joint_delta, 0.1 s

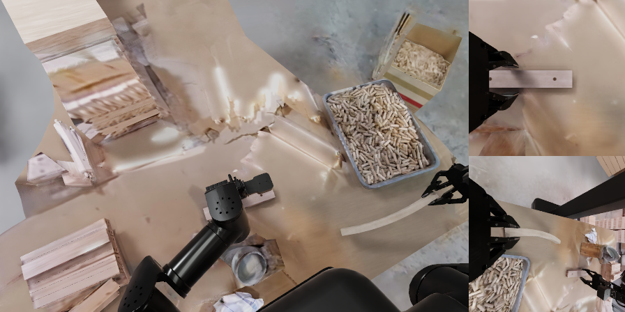R joints 63 -61 -39 -71 -16 -53 85, 121 -543 164, -3 56 -83, 100 6 0, 19. L joints -41 7 -80 -81 -26 61 -68, 387 -51 30, -1 -11 -99, -99 15 0, 56. Camera 206 42 1015, 31 -17 -93, -47 -88 0

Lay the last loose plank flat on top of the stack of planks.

R500500500500500500500481 L495496493515524495517498
